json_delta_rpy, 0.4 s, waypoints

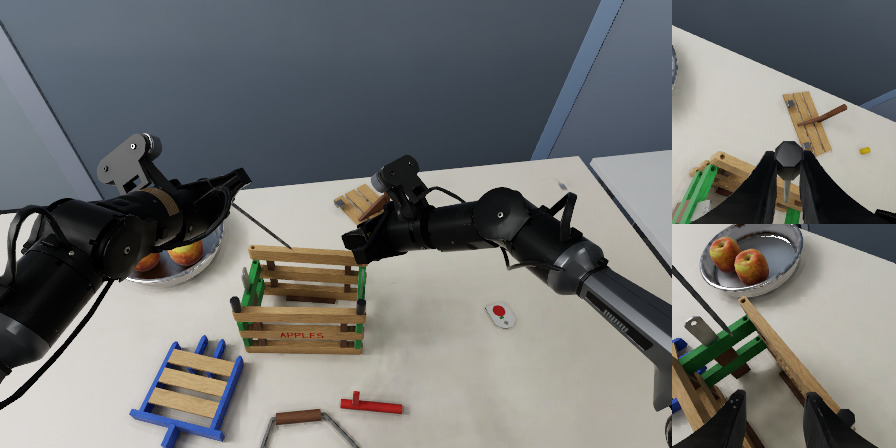R 405 -64 240, 44 67 -60, 67 -69 -28, 30. L 417 121 324, 78 -30 -55, 7 -83 55, 14. Camera 0 7 746, 65 -7 -76, -10 -99 0

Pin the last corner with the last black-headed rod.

{"right": {"position": {"x": 0.0, "y": 0.0, "z": 0.1}, "grip": 0.31}, "left": {"position": {"x": 9.1, "y": -17.9, "z": 0.8}, "rotation": {"roll": 19.2, "pitch": -1.5, "yaw": -10.0}, "grip": 0.00}}
